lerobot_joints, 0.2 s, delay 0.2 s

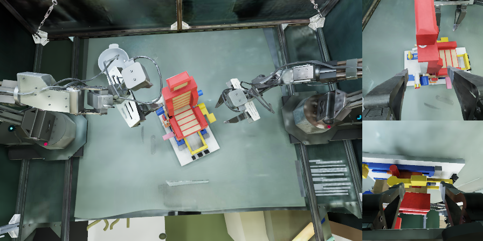R joints -18 -14 54 65 26 -96, 14 -129 97, -23 65 -72, -92 -39 -6, 53. L joints -9 -21 26 32 47 -44, 29 86 269, 29 -67 -68, -93 -38 -2, 59. Camera -204 20 861, 26 -1 -97, -6 -100 -1
{"right_j1.pos": -18.1, "right_j2.pos": -14.1, "right_j3.pos": 54.4, "right_j4.pos": 65.0, "right_j5.pos": 26.4, "right_j6.pos": -95.5, "right_grip.pos": 84, "left_j1.pos": -8.5, "left_j2.pos": -21.0, "left_j3.pos": 26.2, "left_j4.pos": 32.0, "left_j5.pos": 46.8, "left_j6.pos": -44.4, "left_grip.pos": 94}

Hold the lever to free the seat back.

{"right_j1.pos": -19.3, "right_j2.pos": -13.2, "right_j3.pos": 54.2, "right_j4.pos": 65.1, "right_j5.pos": 26.9, "right_j6.pos": -96.1, "right_grip.pos": 85, "left_j1.pos": -8.4, "left_j2.pos": -20.7, "left_j3.pos": 25.8, "left_j4.pos": 32.0, "left_j5.pos": 46.4, "left_j6.pos": -44.3, "left_grip.pos": 95}
